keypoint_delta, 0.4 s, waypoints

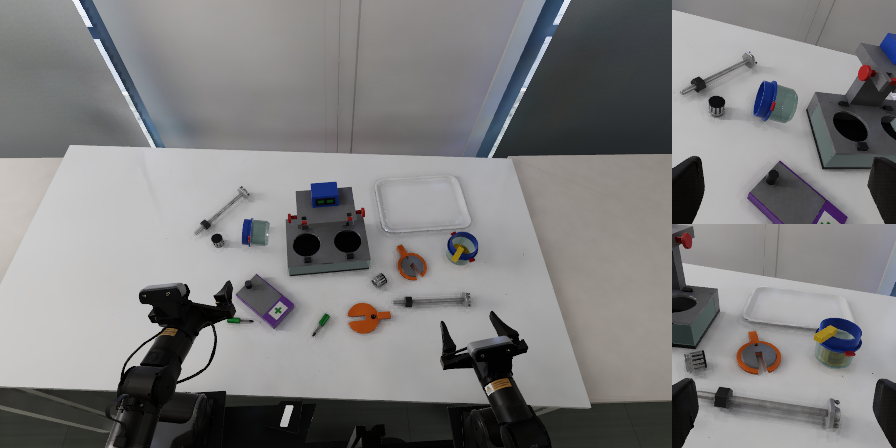R 281 794 276, -15 27 95, 98 -8 18, 100. L -248 734 326, 13 42 90, 97 -24 -3, 94. Camera 960, 1 84 55, 100 -1 0

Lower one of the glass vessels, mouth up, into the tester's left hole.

L507486591486501505542573446
